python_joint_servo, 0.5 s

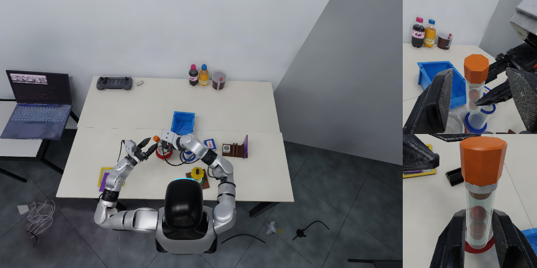R joints -87 -19 44 19 41 54 33, 350 120 196, 23 77 -59, 97 -21 9, 24. L joints -12 65 9 -16 -86 23 -20, 332 160 246, 76 -65 2, -63 -71 33, 51. Camera -102 -35 1129, 48 -2 -88, 0 -100 2
right.servo_j([-1.516, -0.334, 0.763, 0.335, 0.719, 0.937, 0.580])
right.gripper.move(0.024)
left.servo_j([-0.203, 1.129, 0.157, -0.287, -1.501, 0.398, -0.350])
left.gripper.move(0.051)

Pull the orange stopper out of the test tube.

right.gripper.move(0.000)
left.servo_j([-0.322, 1.102, 0.061, -0.251, -1.486, 0.420, -0.299])
left.gripper.move(0.050)
